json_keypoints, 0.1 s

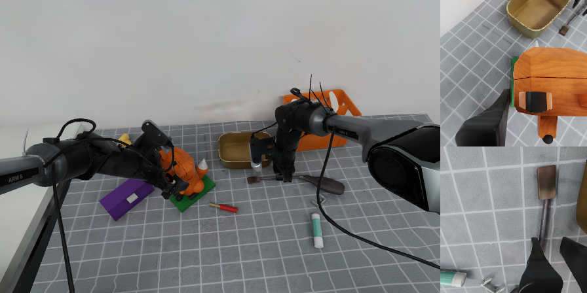R 416 -108 30, -1 0 -100, 100 0 -1, 28. L 359 175 126, 37 -44 -82, -75 -66 1, 99. Camera 11 42 616, 66 2 -75, -1 -100 -3
{"right": {"points": [417.0, -107.0, 149.8, 392.3, -107.5, 30.0, 440.1, -107.5, 29.7]}, "left": {"points": [314.4, 227.4, 223.8, 314.6, 135.4, 126.5, 403.5, 214.0, 124.8]}}

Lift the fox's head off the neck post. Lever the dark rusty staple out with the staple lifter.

{"right": {"points": [417.1, -110.3, 138.9, 394.3, -110.4, 18.8, 440.5, -110.5, 18.9]}, "left": {"points": [317.0, 227.7, 226.8, 318.3, 135.1, 129.8, 407.8, 214.2, 129.1]}}
